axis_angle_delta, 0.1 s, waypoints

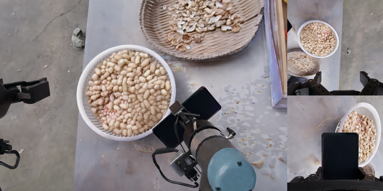R 348 -47 180, 47 26 -84, 60 60 52, 78. L 372 268 426, 48 -1 -88, -1 100 -2, 88. Camera 197 -59 1021, 24 14 -96, 3 -99 -14

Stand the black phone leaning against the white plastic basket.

right position: -6.0 7.4 6.0; rotation: 0.48 -0.35 -0.80 26.2; gripper: 3.8
